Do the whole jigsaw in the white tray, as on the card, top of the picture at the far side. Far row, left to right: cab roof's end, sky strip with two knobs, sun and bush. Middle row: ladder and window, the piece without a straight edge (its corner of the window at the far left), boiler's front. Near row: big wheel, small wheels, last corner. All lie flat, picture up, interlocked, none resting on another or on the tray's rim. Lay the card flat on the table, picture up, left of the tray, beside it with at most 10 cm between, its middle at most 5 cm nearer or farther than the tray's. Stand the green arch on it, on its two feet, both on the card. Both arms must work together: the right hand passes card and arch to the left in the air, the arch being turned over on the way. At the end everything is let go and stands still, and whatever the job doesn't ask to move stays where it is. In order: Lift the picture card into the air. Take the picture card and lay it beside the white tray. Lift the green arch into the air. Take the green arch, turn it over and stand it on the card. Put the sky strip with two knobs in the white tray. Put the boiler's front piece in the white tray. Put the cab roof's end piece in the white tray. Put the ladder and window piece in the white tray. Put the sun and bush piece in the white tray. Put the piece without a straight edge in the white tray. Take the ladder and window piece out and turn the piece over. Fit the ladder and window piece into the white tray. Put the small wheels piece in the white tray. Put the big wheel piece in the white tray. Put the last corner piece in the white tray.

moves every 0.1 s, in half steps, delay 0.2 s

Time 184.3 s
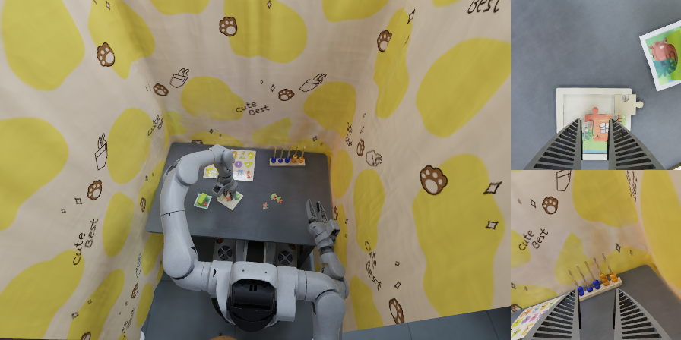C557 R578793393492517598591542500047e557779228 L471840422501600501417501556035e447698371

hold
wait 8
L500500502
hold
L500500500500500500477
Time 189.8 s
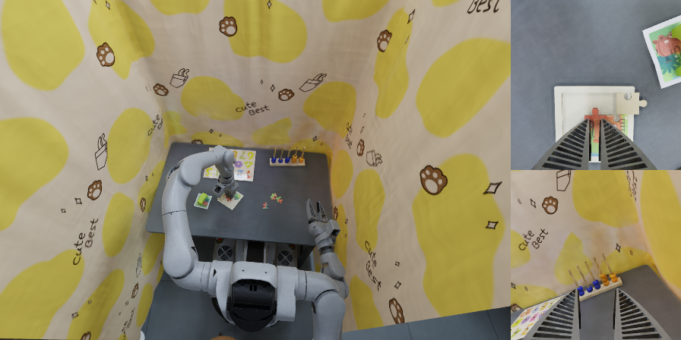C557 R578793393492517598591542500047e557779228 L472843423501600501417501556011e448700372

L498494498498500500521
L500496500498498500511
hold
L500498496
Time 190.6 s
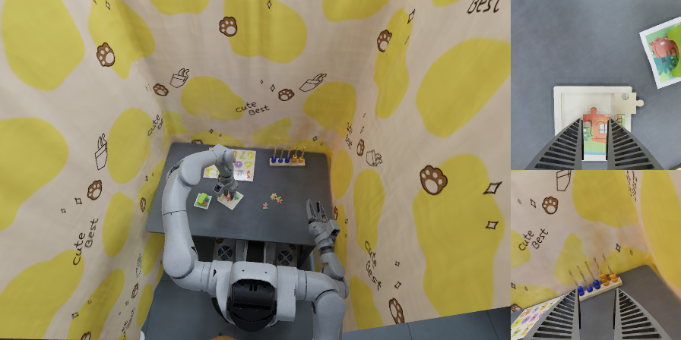C557 R578793393492517598591542500047e557779228 L471842423501600500417500556032e449699372

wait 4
L500496500502500500509
L500492500502500500509
L494486506506500496505
L489482509512500493500
L479486512519500489500
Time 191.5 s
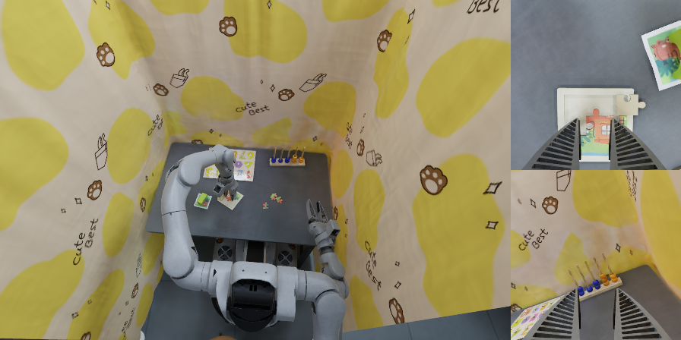C557 R578793393492517598591542500047e557779228 L472841422501600500417501556040e446698371

L473490512525498484500
L471492512527496480500
L473492512528498478500
L473492512530498476500
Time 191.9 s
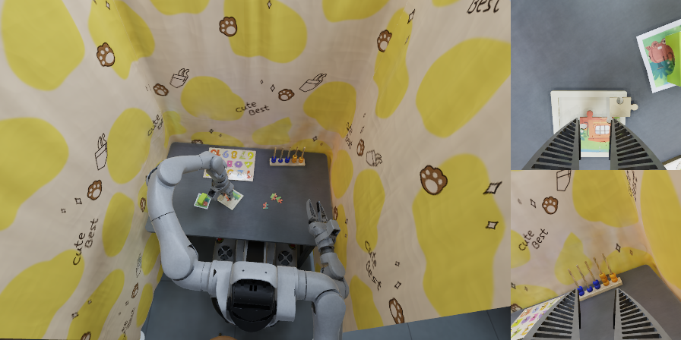C557 R578793393492517598591542500047e557779228 L468839422510599513417501556040e430693367

L475492510530496476500
L477492510530496476500
L479490510528496478500e398546427
L485492509523496480500
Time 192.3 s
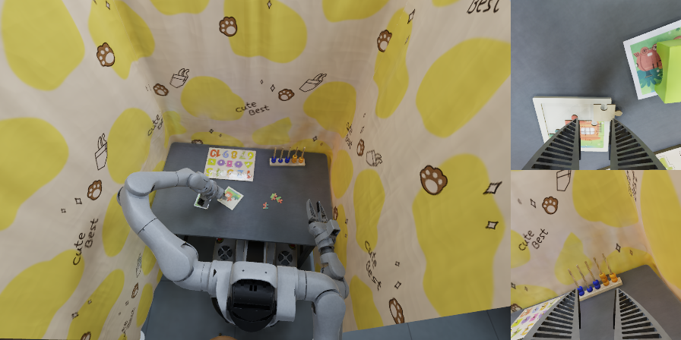C557 R578793393492517598591542500047e557779228 L461840423524592532417502556040e407695356

L484500505517496485500
L492504505511498491500
L498504504506498496500
L502506502
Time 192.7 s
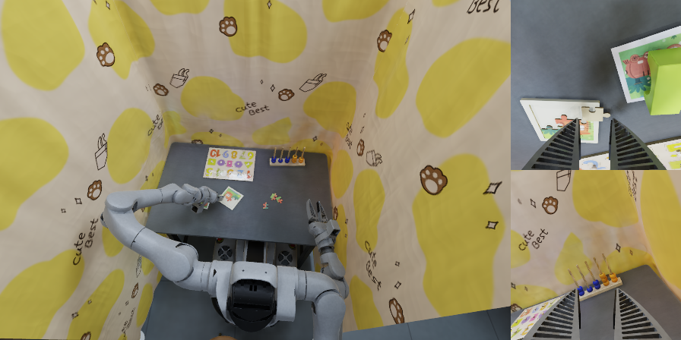C557 R578793393492517598591542500047e557779228 L458839424533583545417504555040e393702346

L500506500e491516493
Le491514493
L494508494
L498504496
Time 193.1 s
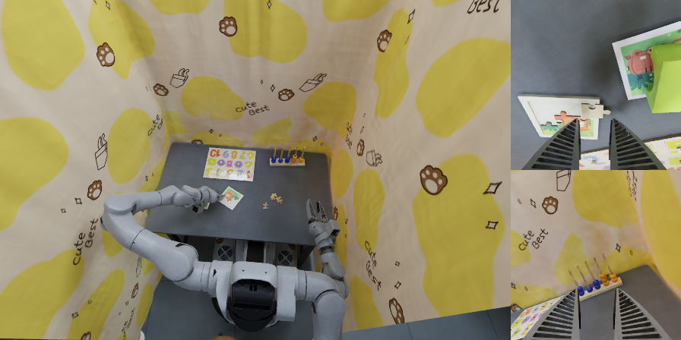C557 R578793393492517598591542500047e557779228 L458839425535581547416504555040e392704345

L498504498
L498504498
hold
hold
hold
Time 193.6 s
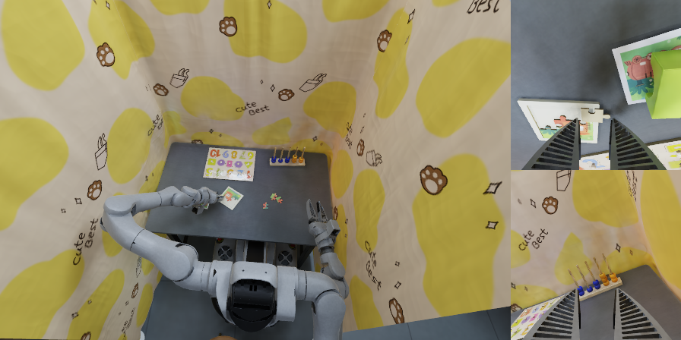C557 R578793393492517598591542500047e557779228 L458840424534582546416504555040e391705344

hold
L500504500
L500508500
L500508502
L500506504
L500502504
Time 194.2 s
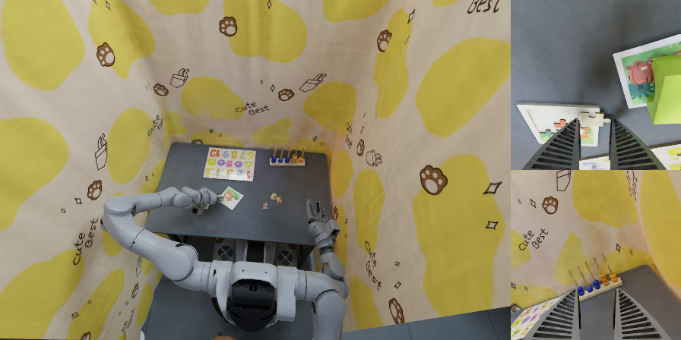C557 R578793393492517598591542500047e557779228 L458842423534582546416504555040e391705344

L502500504
L502500506
L500502506
hold
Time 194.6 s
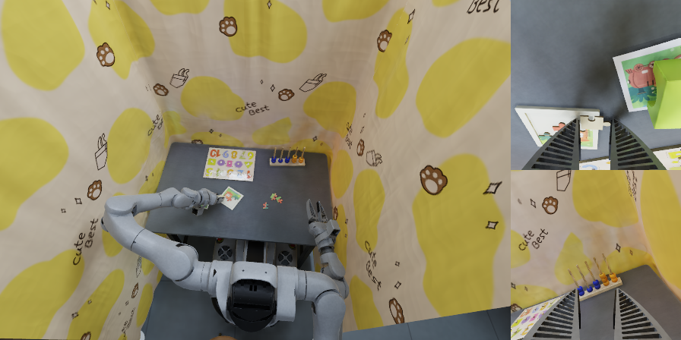C557 R578793393492517598591542500047e557779228 L458843423534582546416504555040e392706345

L500502502
L500502500500500500495
L500502500500500500495
L500502500500500500495
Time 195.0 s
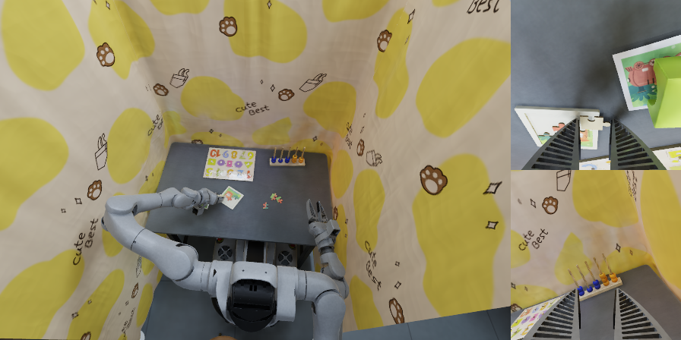C557 R578793393492517598591542500047e557779228 L458843424534582547416504555039e392706345

L498502500500500500495
L498502500500500500495
L498502500500500500495
L498502500500500500507
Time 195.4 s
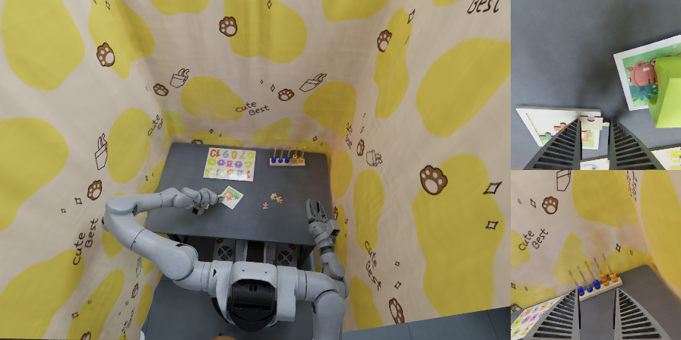C557 R578793393492517598591542500047e557779228 L458843424535581547416504555036e392706345

hold
hold
hold
L498498500
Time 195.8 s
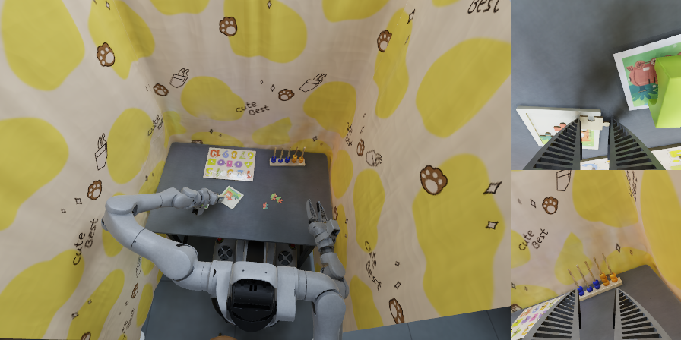C557 R578793393492517598591542500047e557779228 L458843424535581547417504555036e392706345

L498496500
L498490500
L498484500
L500478502
L502474502
L502472502
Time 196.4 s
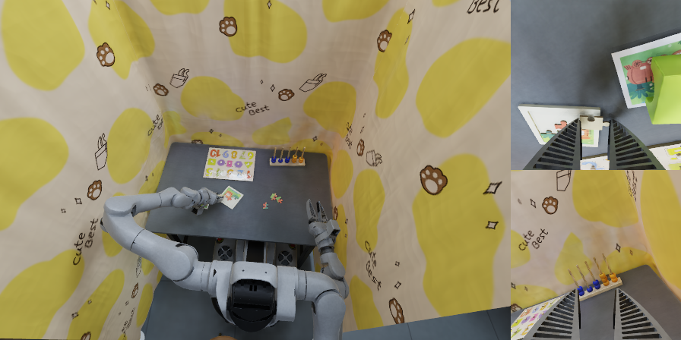C557 R578793393492517598591542500047e557779228 L457842424534581547416504555036e391706344

L502472502
L506472502
L508472501
L512474501
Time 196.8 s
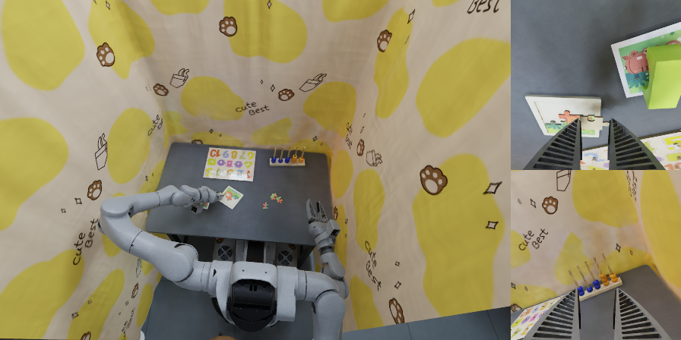C557 R578793393492517598591542500047e557779228 L458836424535581547417504555036e390703342

L514478501
L520482500
L524484500
L526490500498498498500
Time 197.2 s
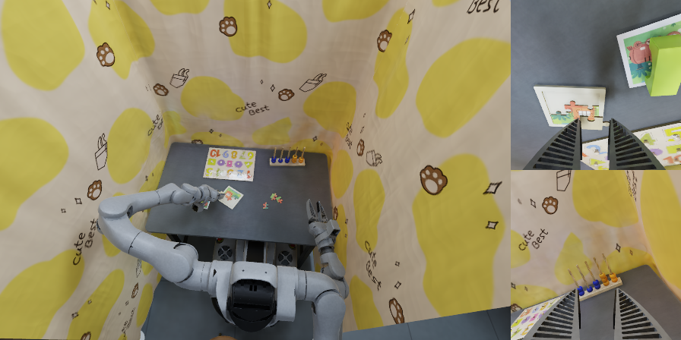C557 R578793393492517598591542500047e557779228 L460832424534581547416504555036e390702341

L528498498498494496500
L532502496496490494500
L534500495495488492500
L536500497493486490500
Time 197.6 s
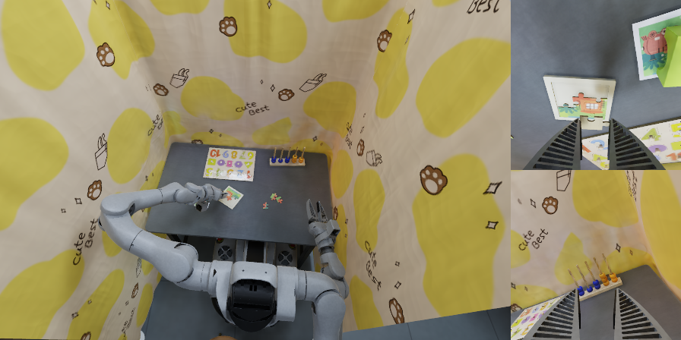C557 R578793393492517598591542500047e557779228 L465831424534581547415505552036e391701343

L538502497491482489500
L538502497491478489500
L540504495491478487500
L542504495491476483500
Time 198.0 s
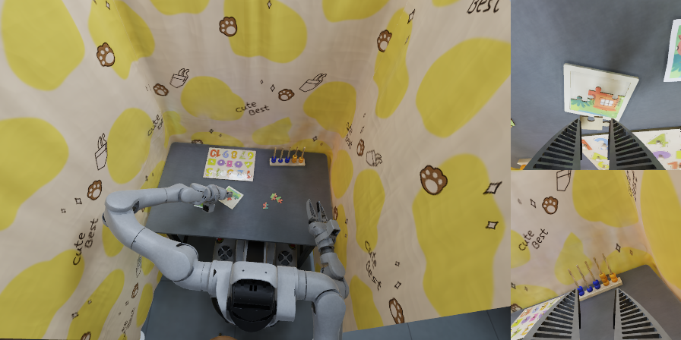C557 R578793393492517598591542500047e557779228 L471831424534581548410513541036e394702346

L540504495489472481500
L540504495486470479500
L542504495486470477500
L542504495486468475500
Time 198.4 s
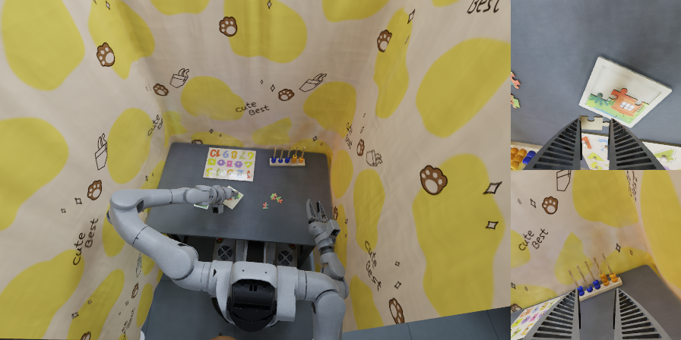C557 R578793393492517598591542500047e557779228 L478831423534581548406525525036e395704349

L540506495484466473500
L538506493484466473500
L540504493484466471500
L540504495484464469500
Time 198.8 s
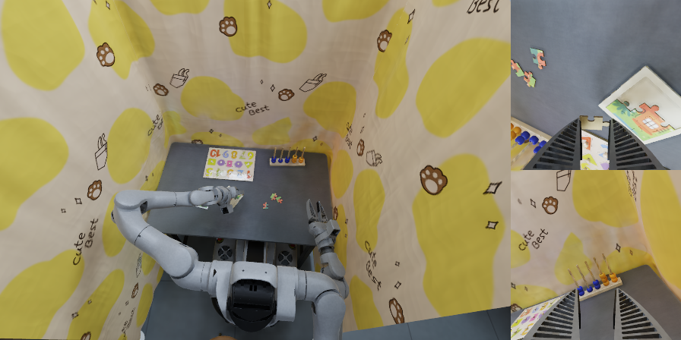C557 R578793393492517598591542500047e557779228 L487831423538579549411545496036e397709352

L536506495484462469500e498542502
L536508493481464467500e496546498
L529516488479464465500
L527514490479462465500
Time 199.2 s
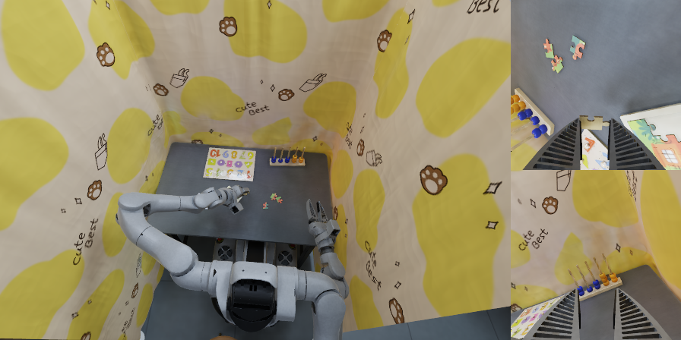C557 R578793393492517598591542500047e557779228 L495830423543575551427562470036e397715353

L527510492481462463500
L525510492481466463500
L521512490479466463500
L518510495479466461500
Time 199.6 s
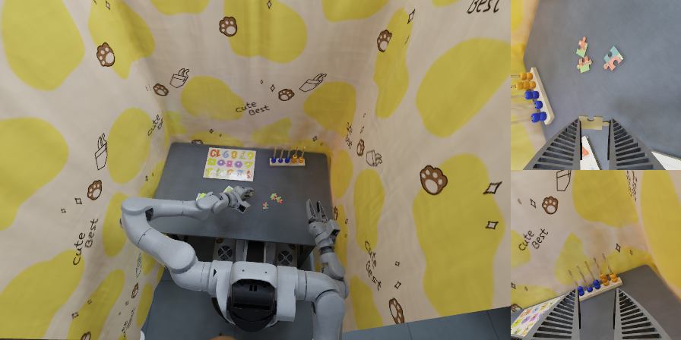C557 R578793393492517598591542500047e557779228 L502830422549569553457572445036e396723352

L517512493479468461500
L514512493477472460500
L514510493479474459500
L508508495479474459500
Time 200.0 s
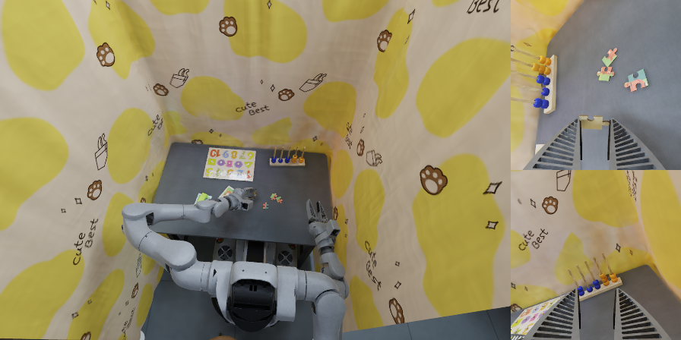C557 R578793393492517598591542500047e557779228 L507831422555562556492570429036e395729350

L510508493477476460500
L504504498479476461500
L502502498479478461500e488534475
L500504498479482461500e490534475
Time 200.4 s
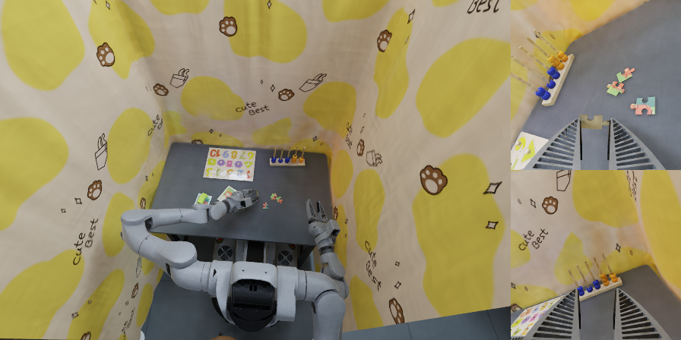C557 R578793393492517598591542500047e557779228 L509831421562554558525556421036e392735346

L493516490479484463500
L496508498481484465500
L498502502483484465500
L500504502484488469500
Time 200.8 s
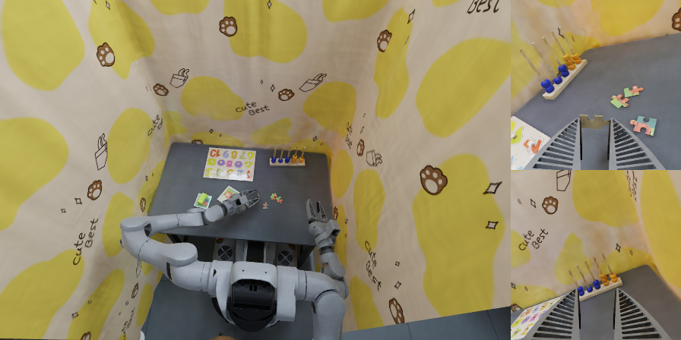C557 R578793393492517598591542500047e557779228 L510831421568544559547536419036e391741342

L500506500484492471500
L502506502488492473500
L502510502488492477500
L502514500489494481500
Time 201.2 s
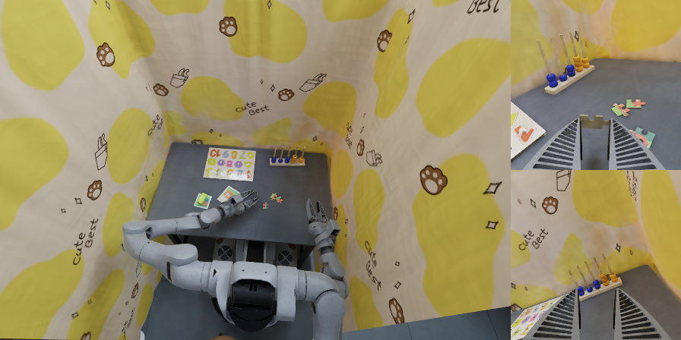C557 R578793393492517598591542500047e557779228 L509832421572536560559515420036e392746341

L502512502493496483500
L502514502495496488500
L502514502495496492500
L502514504498498494500
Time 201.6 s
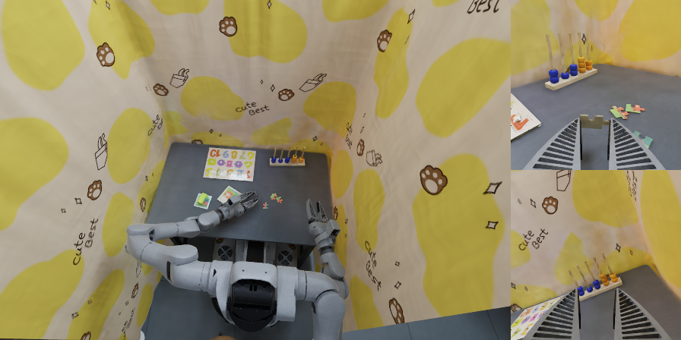C557 R578793393492517598591542500047e557779228 L509835421574531560562503422036e394751341

L502514504
L500512504
L502512504
L502512504
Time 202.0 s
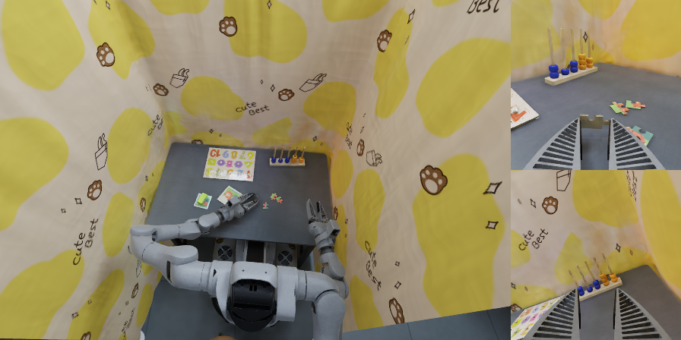C557 R578793393492517598591542500047e557779228 L510838421574530560563500422036e396754341

L502510504
L502506504
L502506502
L502502502
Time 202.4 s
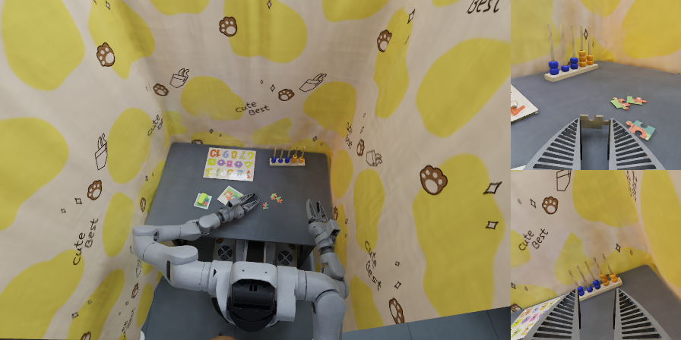C557 R578793393492517598591542500047e557779228 L509841421574530560563500422036e397755342

L502500502
hold
L502498504
L502498504
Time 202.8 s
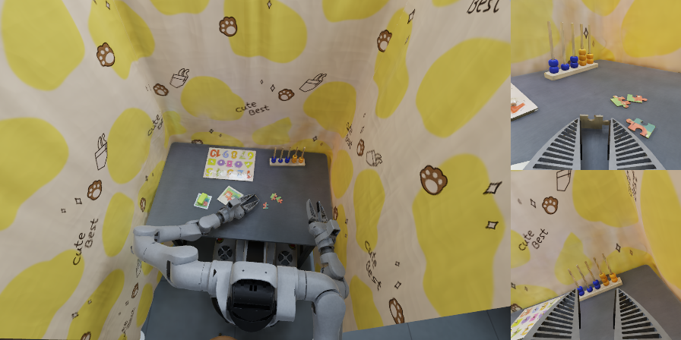C557 R578793393492517598591542500047e557779228 L509842421574530560563500423036e397756342

L502496504e497504492
Le495504492
L499510492
L498504498
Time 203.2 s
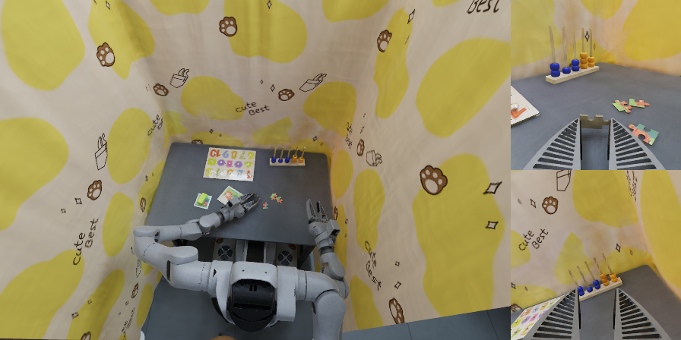C557 R578793393492517598591542500047e557779228 L510841422574528561564500423036e397757341

L498498504
L498498504
hold
hold
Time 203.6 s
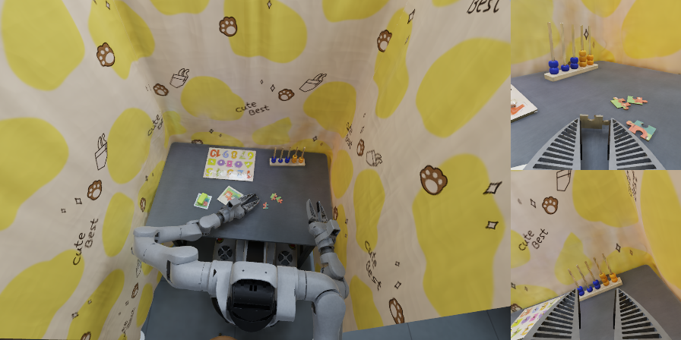C557 R578793393492517598591542500047e557779228 L510842421574529561563500423036e397757341

hold
L500502500500500500490
hold
L500504500
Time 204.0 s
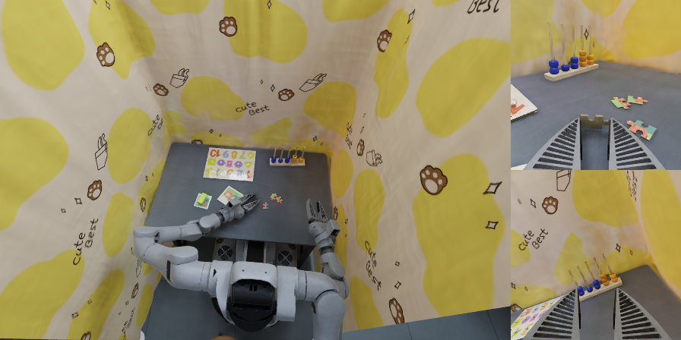C557 R578793393492517598591542500047e557779228 L510842421574529561563500423036e397757341

hold
L502500500500500500531
L504498500500500500531
L502498500500500500519
